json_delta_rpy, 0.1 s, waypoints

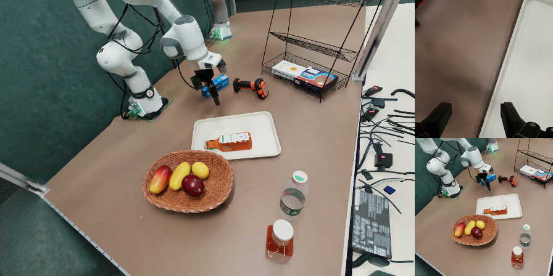R 412 64 106, 12 7 -99, 70 -71 3, 68. Camera 824 -542 635, -46 51 -73, 86 46 -21

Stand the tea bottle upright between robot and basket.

{"arm": {"position": {"x": 37.4, "y": -50.4, "z": -12.6}, "rotation": {"roll": 0.6, "pitch": 0.7, "yaw": -1.7}}}
